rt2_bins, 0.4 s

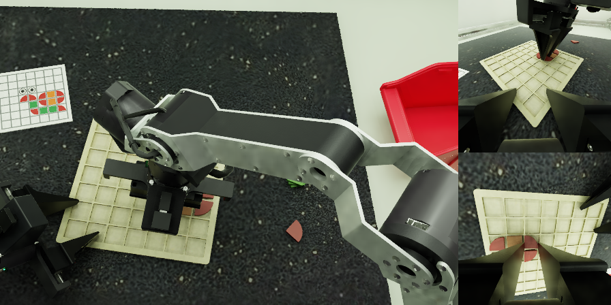R 268 15 19, 9 7 -99, 18 98 9, 23. L 238 132 14, 47 -67 -58, -84 -55 -5, 54. Camera 9 3 691, 44 -11 -89, -5 -99 10

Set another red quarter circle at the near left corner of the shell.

0 128 128 128 128 128 128 189 128 128 128 128 128 127 103
